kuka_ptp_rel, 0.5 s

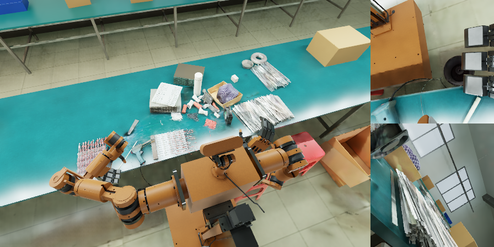R joints 95 -79 -133 -71 -123 121 143, 331 -435 144, 94 -1 -35, 1 100 -1, 114, tips -129 -30 147, -227 -163 111, -203 -195 108, -176 -221 95. L joints -149 -35 -26 110 -40 -126 71, 362 489 60, -16 -78 -60, -71 52 -48, 64, tips -135 54 133, -158 129 131, -133 156 129, -106 180 117. Camera -209 223 1281, 53 -17 -83, -30 -95 1

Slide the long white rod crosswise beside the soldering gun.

L: PTP_REL {A1 0.51, A2 -0.09, A3 0.12, A4 -0.16, A5 0.36, A6 0.41, A7 -0.20}
L: GRIP(63.4)
L: SET_index({index_x 2.5, index_y -2.6, index_z -1.9})
